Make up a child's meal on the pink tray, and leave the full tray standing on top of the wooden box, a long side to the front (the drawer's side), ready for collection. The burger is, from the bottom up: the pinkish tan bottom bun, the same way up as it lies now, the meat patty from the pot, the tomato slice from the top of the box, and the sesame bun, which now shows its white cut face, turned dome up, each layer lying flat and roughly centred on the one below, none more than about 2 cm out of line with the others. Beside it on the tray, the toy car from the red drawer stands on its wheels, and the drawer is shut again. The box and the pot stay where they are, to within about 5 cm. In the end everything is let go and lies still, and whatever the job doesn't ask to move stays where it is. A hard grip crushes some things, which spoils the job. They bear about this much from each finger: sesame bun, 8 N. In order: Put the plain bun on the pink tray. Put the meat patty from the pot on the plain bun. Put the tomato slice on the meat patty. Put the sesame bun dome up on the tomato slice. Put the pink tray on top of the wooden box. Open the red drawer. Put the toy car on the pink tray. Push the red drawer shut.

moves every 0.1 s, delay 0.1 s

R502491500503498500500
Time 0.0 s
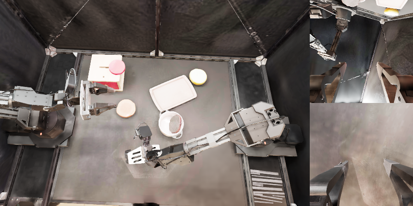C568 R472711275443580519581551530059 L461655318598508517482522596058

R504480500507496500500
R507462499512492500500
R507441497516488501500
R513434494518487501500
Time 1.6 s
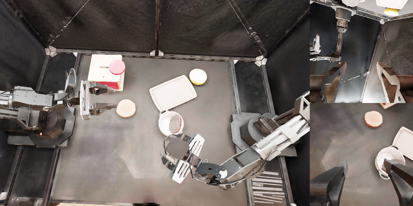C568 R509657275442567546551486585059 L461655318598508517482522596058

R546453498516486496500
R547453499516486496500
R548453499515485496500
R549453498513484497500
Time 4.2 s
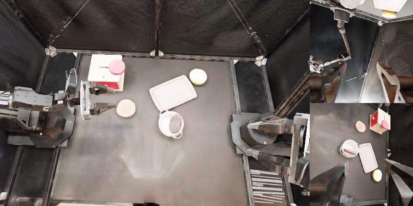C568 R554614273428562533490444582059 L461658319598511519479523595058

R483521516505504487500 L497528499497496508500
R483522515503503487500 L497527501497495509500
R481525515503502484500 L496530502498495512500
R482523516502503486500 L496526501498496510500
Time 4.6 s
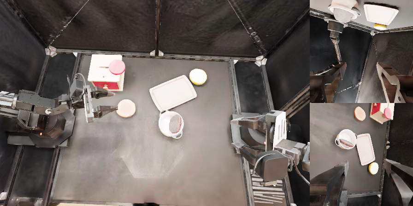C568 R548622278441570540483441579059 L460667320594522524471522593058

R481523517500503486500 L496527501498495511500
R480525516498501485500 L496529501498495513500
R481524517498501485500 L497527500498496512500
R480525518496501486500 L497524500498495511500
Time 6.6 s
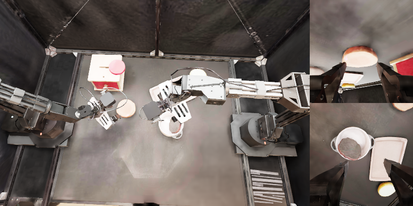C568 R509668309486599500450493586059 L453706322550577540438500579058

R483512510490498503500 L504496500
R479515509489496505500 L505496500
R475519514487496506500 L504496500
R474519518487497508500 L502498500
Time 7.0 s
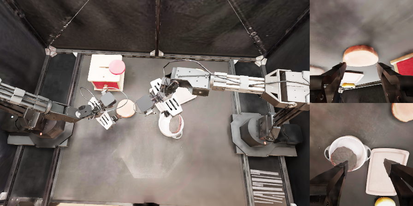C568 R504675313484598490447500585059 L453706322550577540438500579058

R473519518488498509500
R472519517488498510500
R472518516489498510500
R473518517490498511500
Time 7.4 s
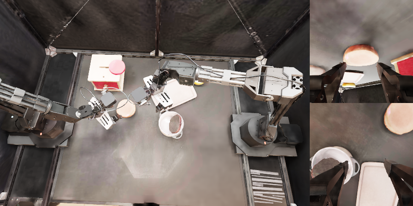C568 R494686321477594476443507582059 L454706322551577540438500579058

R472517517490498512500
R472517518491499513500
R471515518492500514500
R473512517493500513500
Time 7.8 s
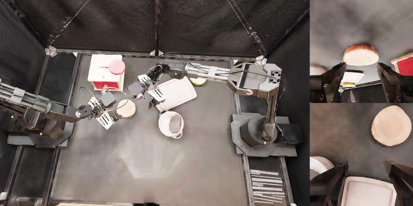C568 R485697327467588466440508579059 L454705322551577539438500579058

R480504512495501510500
R483501510496501509500
R483499509497501510500
R484499509497501510500
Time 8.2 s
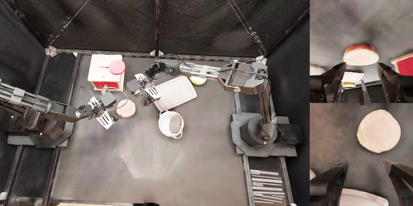C568 R479703332460583463439506579059 L454705322551577539438500579058

R486498509498501508500
R489495508498501507500
R490492506498500507500
R491491505498500506500
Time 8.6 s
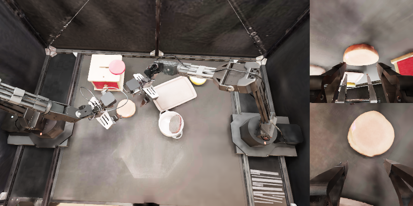C568 R475707334455580461439504579059 L454705322551577539438500579058

R491491506499501506500
R492491507499501506500
R492491506499501506500
R494489505499501505500
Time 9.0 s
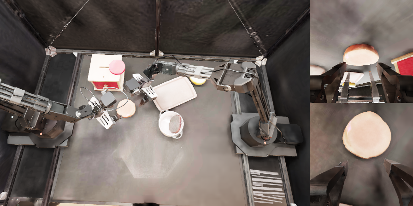C568 R474709335453579461439502579059 L454705322551577539438500579058

R495487504499501504500
R496485503499500504500
R497485502499500504500
R497486502499501504500
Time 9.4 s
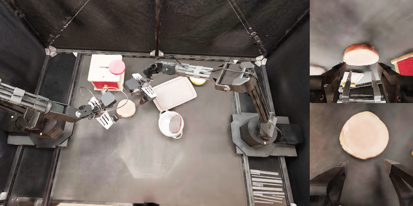C568 R473710336452578461439501579059 L454705322551577539438500579058

R497486502499500504500
R499487502
R499488502
R499490501
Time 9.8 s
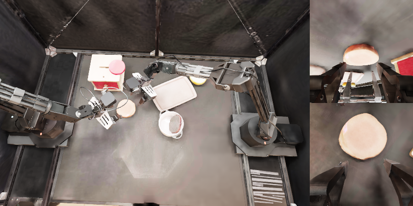C568 R472709337450577461439501579059 L454705322551577539438500579058

R499493499
R500496499
R500498499
hold
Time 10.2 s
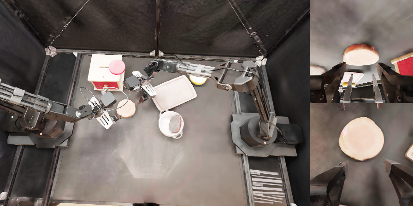C568 R472706337449576461439500579059 L454705322551577539438500579058

hold
R501502499
R500505498 L500505499
R501511498 L501509499
R501517498 L500517498
R501523497 L499521497
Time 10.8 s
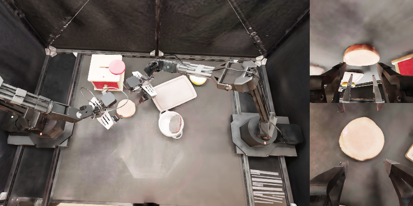C568 R472707337448576461439499579059 L455707322551576540438501578058

R502526497 L497521497
R503525497499501497500 L496517498501502502500
R503523497499501497500 L495515498501503502500
R502522496 L494514498501502502500
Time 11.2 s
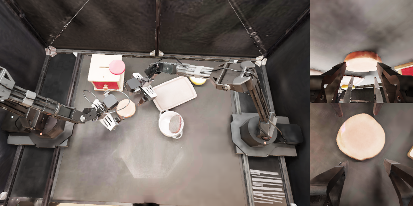C568 R472710337447576462439498579059 L456712322552576540437502578058

R502522496 L494513498501502503500
R502522496 L494512498501501503500
R503522495 L494512498
R503521496 L494513498
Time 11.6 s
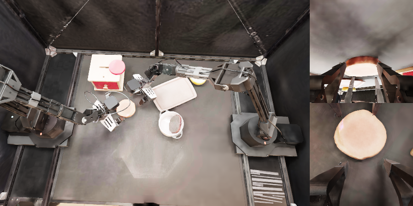C568 R472713337447576462440498580059 L456715322552576540438502578058

R502519496 L494510498
R502516496 L494507498
R502514496 L493507498
R502513496 L494506498
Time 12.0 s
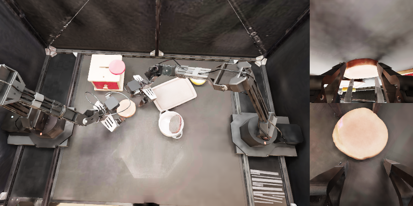C568 R472715337447576462440498580059 L456716322552575540438501578058

R502513496 L493507497
R502513496 L493506498
R502509496 L493506498
R501508497 L493506497
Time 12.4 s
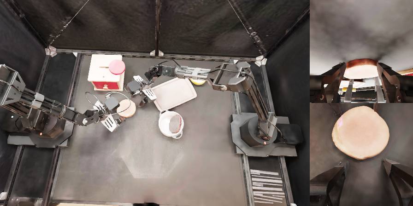C568 R472716337448576462440499580059 L456716322552575540438501579058

R502507498 L493506497
R502507497 L493505498
R499501495 L496500500
R497495493 L499496503
R497496494 L504496505
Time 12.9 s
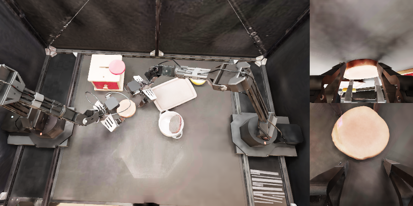C568 R472716337448576462440499580059 L456716322552575540438500579058

R497498494 L507498508
R496498497 L507500508
R497498499 L504501505
R497498499 L503502505
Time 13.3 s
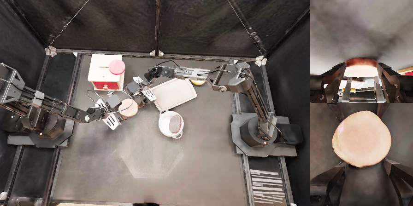C568 R472716335449577461440500580059 L458715323551576539438501579058

R497498499 L505502506
R496498499 L506502506
R497498499 L506501506
R497499498 L505500505
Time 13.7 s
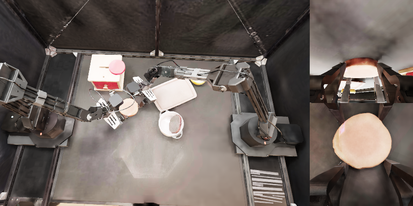C568 R472716335449577461439500580059 L459716325551577539438501579059

R497499498 L505499504
R496499498 L504499504
R496499498 L504498503
R496498498 L504498504
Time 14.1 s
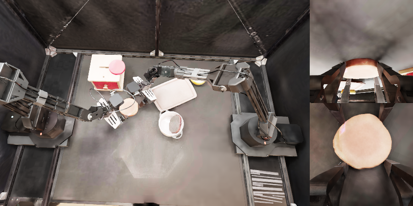C568 R472716336450577461439500579059 L459716325550577539438500579059

R496499498 L504498504
R496499498 L504498503
R496499498 L504498503
R495495497 L504498503
R493492495 L504497503
R492488495 L504495503
R491484494 L504494503
R492480493 L504488502
R492475493 L504483502
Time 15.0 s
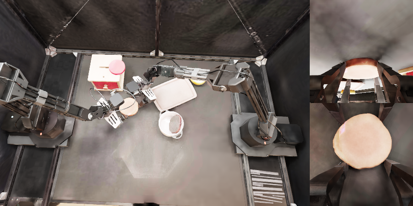C568 R472716336451578461440502580059 L459716325550577539439499579059

R492470493500499503500 L504479501
R492465493500499504500 L504477501
R492464493500499504500 L504477501
R493465493500499503500 L505477501
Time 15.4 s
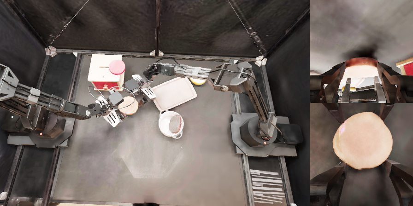C568 R472712336451578461440503580059 L459710325549577539439499579059

R492471493501499503500 L505484502
R492477493501499504500 L504490501
R492481493500499504500 L504494501
R492481493500499504500 L504495501
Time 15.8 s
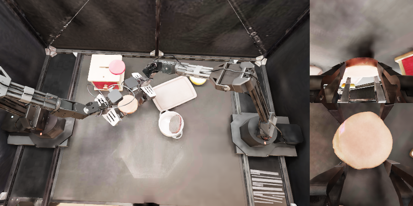C568 R472708336451578461440503580059 L459707326549577539438499579059

R492481493500499504500 L504495501
R492482493500499504500 L504495501
R492482493500500504500 L504495501
R492482493500500504500 L504495501
R492478492500500504500 L505491501
R492473492500499504500 L506487502
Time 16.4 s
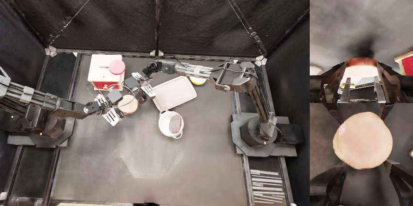C568 R472708336451578461440503580059 L459706326549577539438499579059

R499471495500499504500 L513483505
R505471498501499504500 L520481508
R516476503500501504500 L530483512
R525482504500501504500 L538486515500501497500
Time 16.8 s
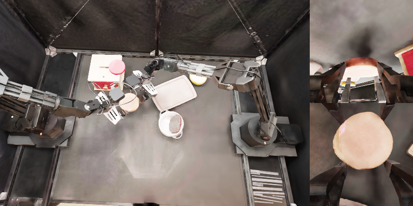C568 R475704337452578461439502579059 L462703327549578540438498579059

R530486505499502504500 L543490516500502497500
R532488506499502503500 L545491517500502498500
R520488502499502503500 L532493512
R520489502499501503500 L533493512
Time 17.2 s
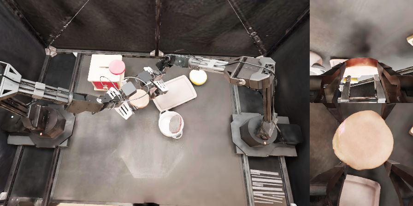C568 R487704342450578462441501580059 L474701332549578539440498580059

R525490503499501503500 L538493513500502497500
R518489501499501503500 L531493511500502497500
R520490502499502503500 L532493513500502497500
R526491504499502503500 L538492513499502498500
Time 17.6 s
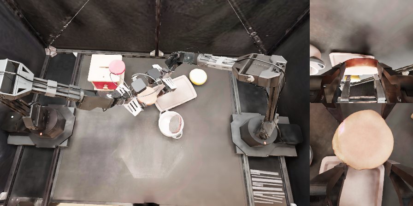C568 R496704345450578463442501581059 L483701335550578539441498580059

R519490501499501503500 L531492512
R520490502499501503500 L532491512500501497500
R525492503499501503500 L537491513500501497500
R519491502499502503500 L531492511500501497500
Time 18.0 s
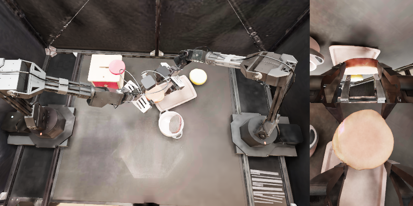C568 R506704348449578464443500582059 L493700339550578538442498581059

R521492503498502502500 L533490512500501496500
R526492504499501502500 L538490514500502497500
R519492501 L531490512500502497500
R521492502499501502500 L533489512500501496500
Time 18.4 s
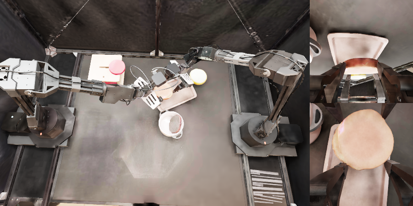C568 R516704352448578465445500583059 L503700343550578537443498582059

R526494503 L538490512500502496500
R519493501 L531489512500501496500
R517493501499501503500 L530489510500501496500
R518494500 L530488510500501497500
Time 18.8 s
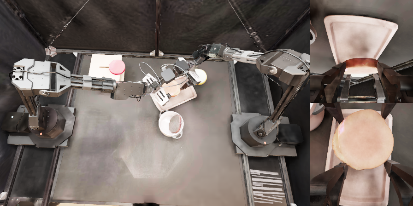C568 R525703355447578466446500584059 L511700346551578536444498583059

R519494501 L531488511500502497500
R510494498498501502500 L522487508500501496500
R507497496 L519490505500501496500
R506498496 L519492504500501496500
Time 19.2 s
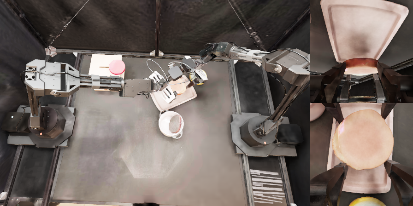C568 R531703358446578467447500585059 L518700349550579535445498583059

R507499496 L519492505500501496500
R505498496 L518491505501501496500
R503498494 L516491503501501496500
R500500493 L513492502501500496500
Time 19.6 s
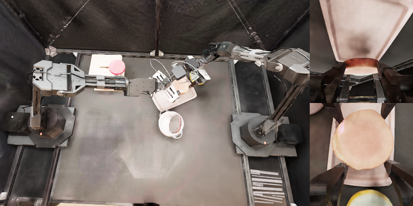C568 R535705359446578467447499585059 L522701350550579535445498583059

R498502492 L510495502501500496500
R496504491 L508497501500501496500
R496504490 L508496500500501496500
R495502491 L507494501500501496500
